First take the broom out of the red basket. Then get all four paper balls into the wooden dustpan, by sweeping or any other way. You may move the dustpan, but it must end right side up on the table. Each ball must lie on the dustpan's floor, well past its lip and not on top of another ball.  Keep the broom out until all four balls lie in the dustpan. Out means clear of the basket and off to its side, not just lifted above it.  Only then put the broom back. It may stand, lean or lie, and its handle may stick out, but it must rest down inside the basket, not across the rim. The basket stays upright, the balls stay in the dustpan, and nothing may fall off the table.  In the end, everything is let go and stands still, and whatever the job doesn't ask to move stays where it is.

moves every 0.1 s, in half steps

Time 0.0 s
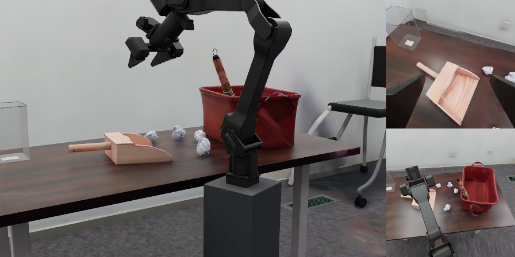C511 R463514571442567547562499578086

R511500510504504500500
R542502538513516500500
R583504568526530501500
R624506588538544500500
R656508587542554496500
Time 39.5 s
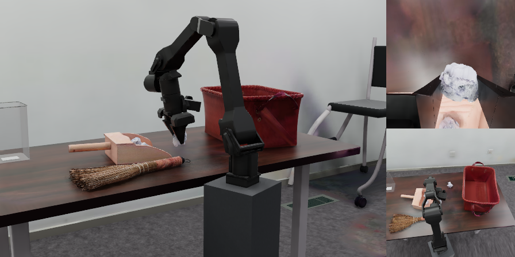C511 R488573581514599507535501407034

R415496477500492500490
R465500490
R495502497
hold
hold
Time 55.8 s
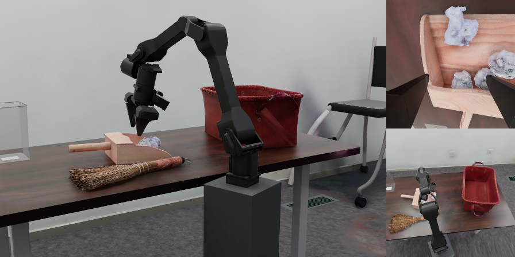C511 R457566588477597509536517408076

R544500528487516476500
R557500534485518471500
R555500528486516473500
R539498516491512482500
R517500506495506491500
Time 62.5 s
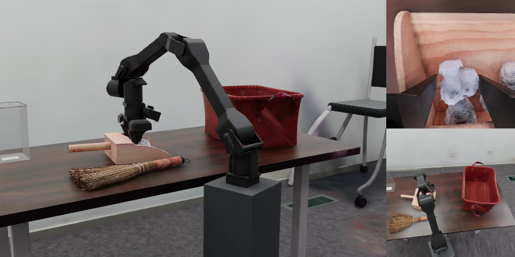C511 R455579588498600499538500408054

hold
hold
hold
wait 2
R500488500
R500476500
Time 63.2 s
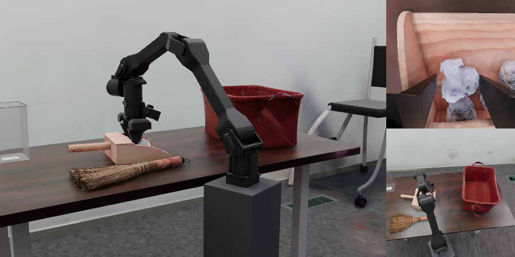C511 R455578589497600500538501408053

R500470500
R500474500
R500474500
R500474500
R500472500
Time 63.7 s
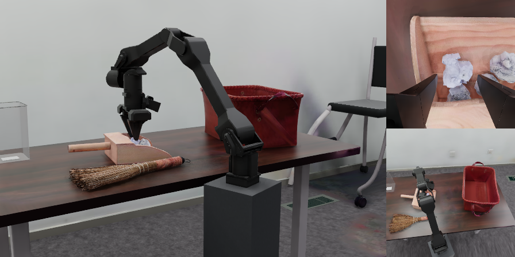C511 R455571588498600499538500408053

R500474500
R501484498500500500522
R500490500500500500522
R500496500500500500511
hold
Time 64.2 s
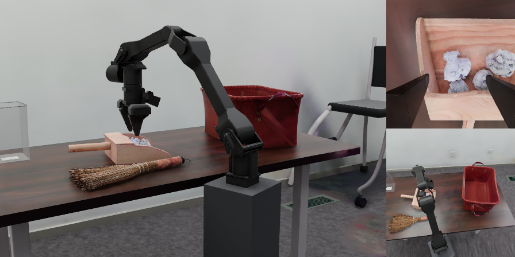C511 R455567588497600499538500408075

hold
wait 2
R504500497
R508496493499498502500
R517492484497496505500
R524490474494494508500
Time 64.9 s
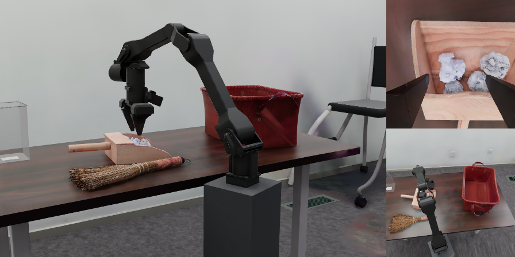C511 R457566586496600498539500408075

R531490464493492510500
R539488455492492512500
R545490448494490513500
R548494441493490514500
R551498436492490516500
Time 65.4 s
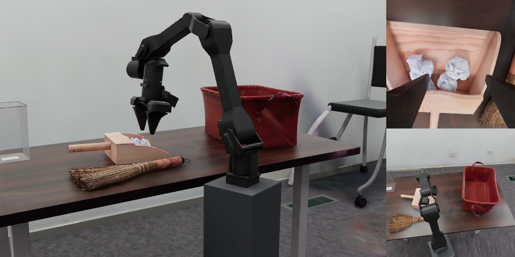C511 R468564574485598492546500411075

R551504431492490516500
R550508428494488517500
R549512430494488517500
R545516433495490515500
R539518437496492513500
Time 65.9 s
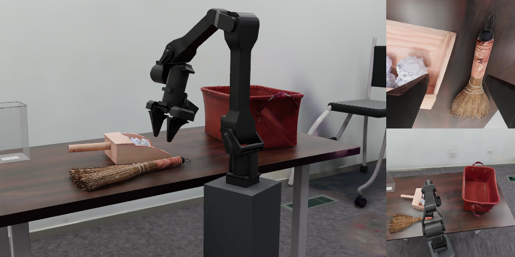C511 R480566557472595485554502416075

R533520445496492513500
R527518453497494512500
R521514466500496509500
R512508479
R503502493
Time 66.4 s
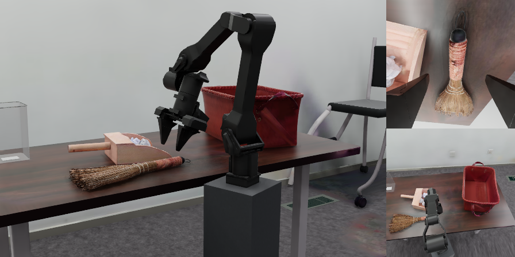C511 R485569548465592483556506417075

hold
hold
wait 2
R498512499
R496524498
R496528498
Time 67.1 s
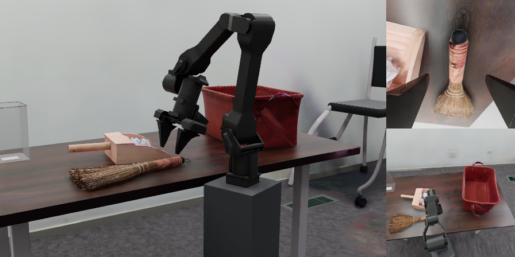C511 R485572547465592483556506418075

R496526498
R496526498
R497526496
R497524496
R497522496
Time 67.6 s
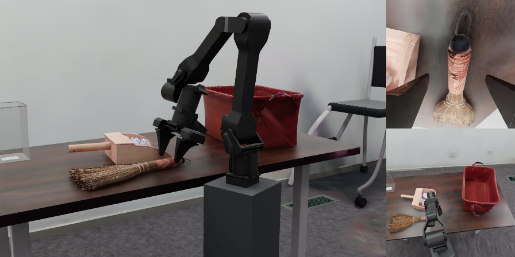C511 R484578547465592483556506418075

R496520498
R498514499
R500510500
R501508498
R501506498498500499460
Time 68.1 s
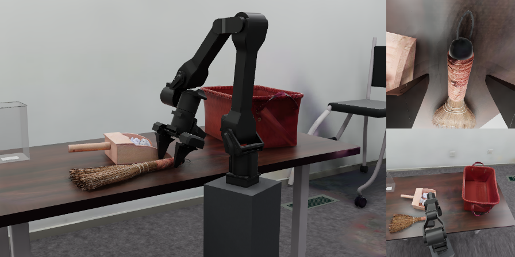C511 R484581547465592483556506418068

R501502498498500499460
R500500500500500500460
R500500500500500500461
R501502498500500500477
R500500500500500500479
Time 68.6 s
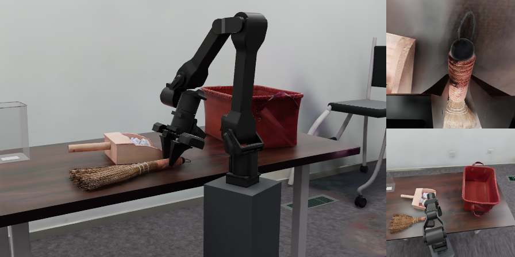C511 R484581547465592483556506418021

R500500500500500500480
R500500500500500500480
R500488500
R500476500
R500476500
R501476498
R500472500
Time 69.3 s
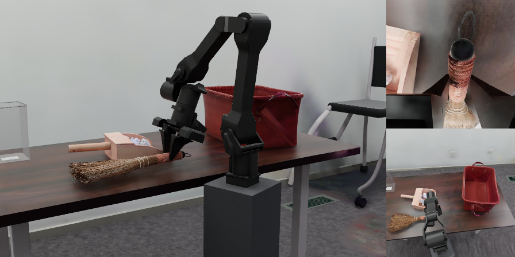C511 R484576547465592483556506418021

R498474499
R498488499
hold
hold
hold
R498496504
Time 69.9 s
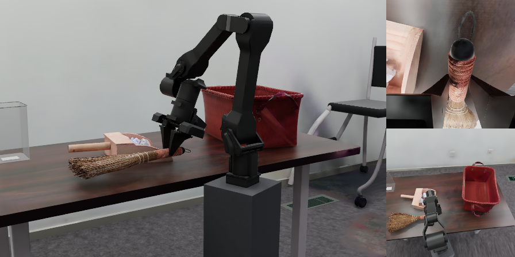C511 R484574547465592483556506418021

R498492510503498504490
R495484520508496506490
R493476528514492509490
R493464539519488511490
R493458548525486512490
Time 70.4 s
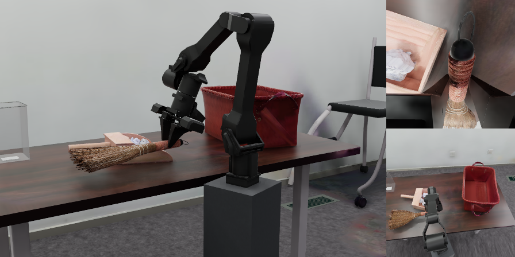C511 R482568554460591490560518422021

R494448555529484514490
R496440560532482513490
R502432565537480511490
R506422567541478511490
R512414568547478509490
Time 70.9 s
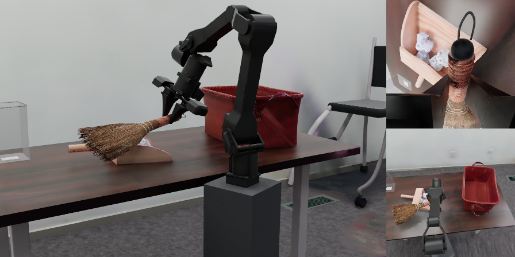C511 R482551570451586510569546444021

R520406569550478506490
R525400567554478503490
R534392563556480498490
R540388556559480493490
R545384550561480489490
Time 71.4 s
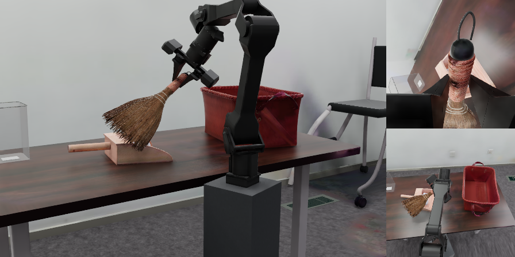C511 R490525586446575539576563485021

R551382542562482485490
R558380532562486481490
R559378519560488476490
R561378511560488471490
R561382502559492468490
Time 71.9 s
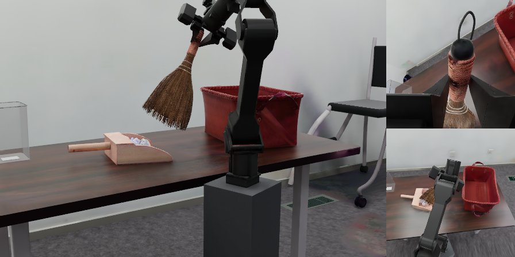C511 R504495592452556568586544525021

R559386493557494465490
R557390483553496463490
R554396475551500462490
R548404470548502461490
R543410465542504463490
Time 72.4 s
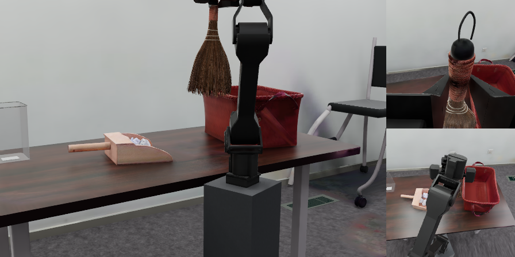C511 R517468586465534587593500538021

R538418463538504463490
R532428460535506464490
R527436462532506466490
R523444465525506470490
R517454468521506475490
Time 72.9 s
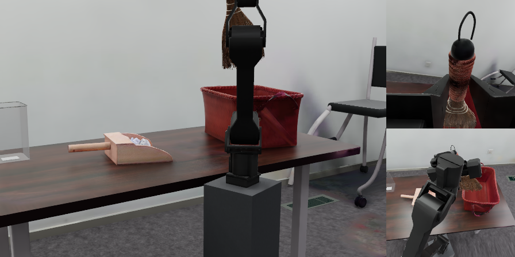C511 R524452577476518595589464529021

R513464473517506479490
R509478482511504485490
R505486489506502492490
R502494496
hold
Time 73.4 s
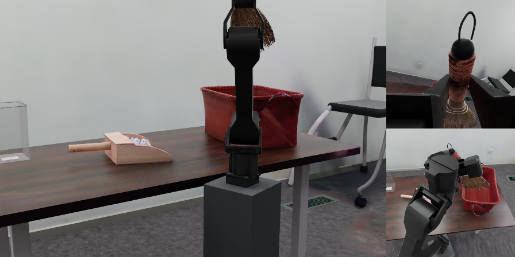C511 R525447573480513597586455524021

hold
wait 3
R502502501
R505508509499502502490
R510518520500506504490
R514524531501510507490
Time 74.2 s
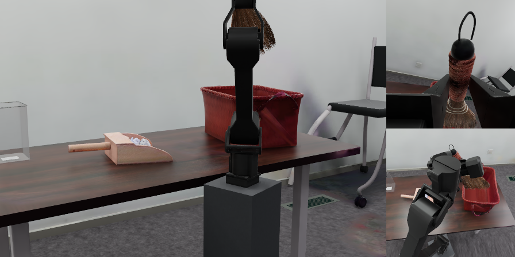C511 R526449576481513597587456523021

R518532537500512509490
R520540541501512512490
R524552547500514513490
R523562549502516514490
R524570547502518514490
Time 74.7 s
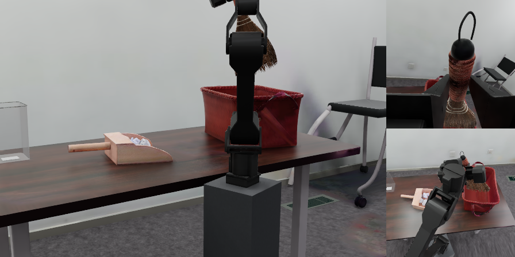C511 R532462587492511599593465511021

R524576542503518517490
R525584536503518517490
R523590531505518518490
R521596526505518518490
R518596518505518518490
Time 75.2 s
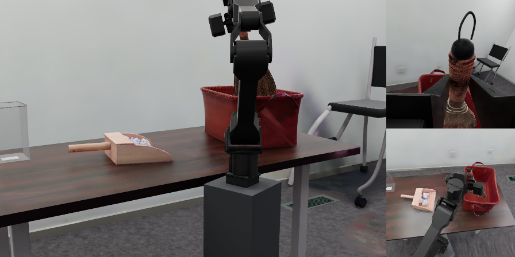C511 R537484595507508599597478495021

R517594510505518518490
R517590501507516517490
R515584496507514517490
R514578493507514514490
R511568490506512512490
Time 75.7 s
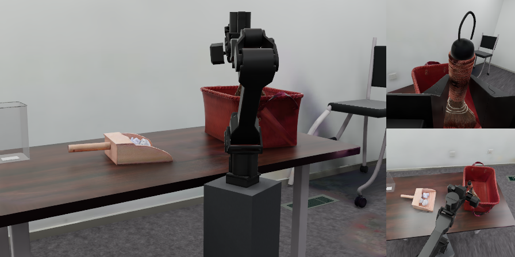C511 R541506595519504598598492481021

R510556489504510511490
R507540490503506508490
R505522494502504505490
R502508496
hold
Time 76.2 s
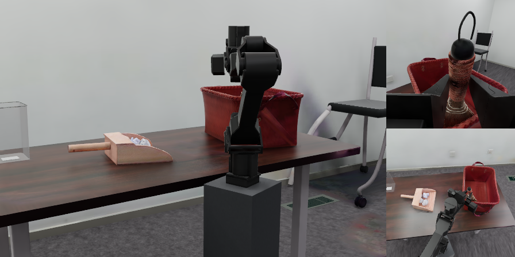C511 R542513593523504597597496477021

hold
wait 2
R500512500
R499524497
R499524497
R499522497
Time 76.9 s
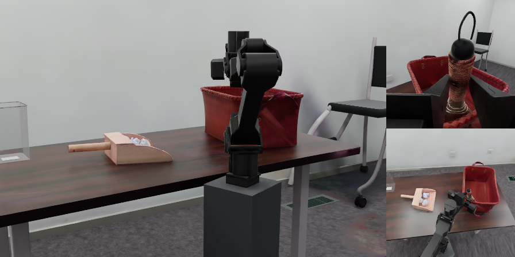C511 R542517593523504597597497477021

R499524497
R499520497
R501512498
R501506498500500500540
R500504500498500499540
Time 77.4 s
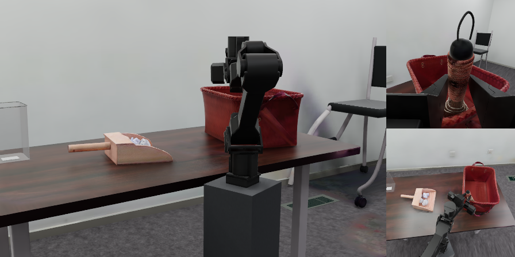C511 R542519592524503597597497477035

R500504500498500499540
R500502500500500500525
R500502500500500500506
R500502500500500500505
hold
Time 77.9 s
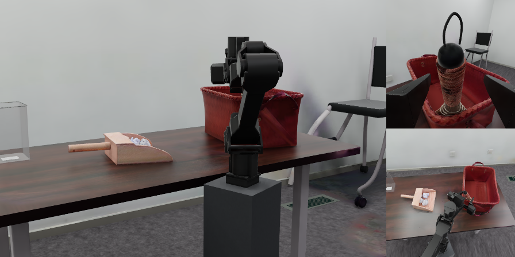C511 R542519592523503597597497477071

hold
hold
R498500490496498500500
R495496478493498501500
R496492471493498501500
R497496483
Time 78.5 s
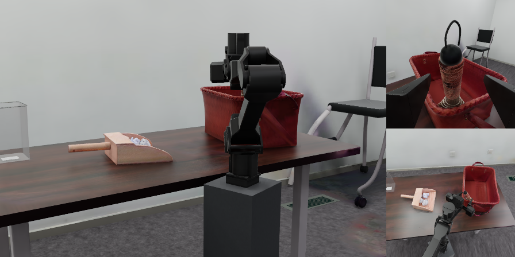C511 R541519588522507597597496478071

R498494481497500501500
R496494476495498502500
R496492471493498501500
R498494481
R496490485
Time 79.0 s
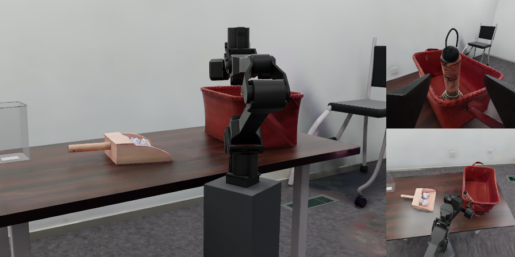C511 R540517583521510597598496480071

R496484480499498502500
R496480476
R496480480497498501500
R497476483
R499474484
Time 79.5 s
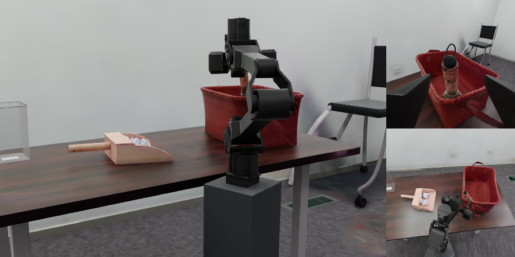C511 R539512579519512597598496481071

R499484488
R498484490500498500500
R497480488
R499474484500498500500
R498484490
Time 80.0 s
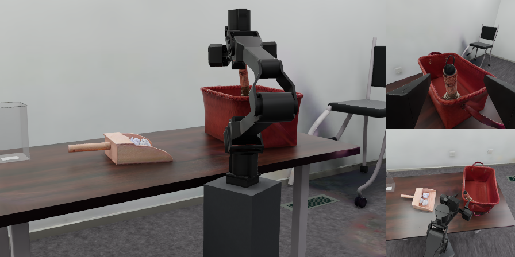C511 R539507576518511598598497482071

R500494496
hold
hold
hold
hold
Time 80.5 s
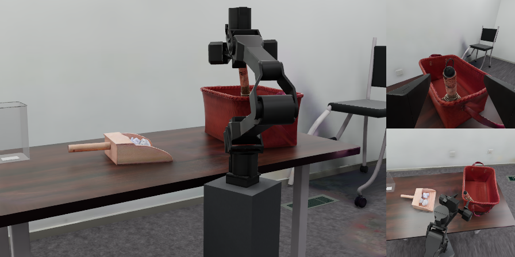C511 R539506574518510598598497483071

hold
hold
hold
hold
hold
